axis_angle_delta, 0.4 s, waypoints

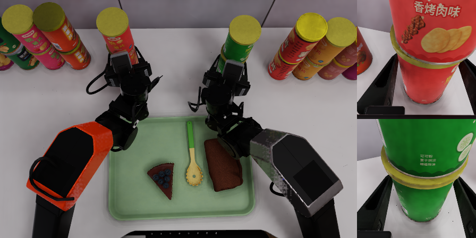R 499 -127 68, 94 -28 -20, -29 -96 -2, 66. L 528 162 69, 94 26 -21, 27 -96 0, 66. Camera 159 18 845, 24 0 -97, -1 -100 0

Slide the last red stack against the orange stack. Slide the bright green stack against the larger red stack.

right position: -0.1 -4.6 -0.2; rotation: -0.08 0.08 -0.99 7.4; gripper: 6.0
left position: 0.7 4.0 -0.2; rotation: 0.01 0.00 1.00 7.7; gripper: 6.0
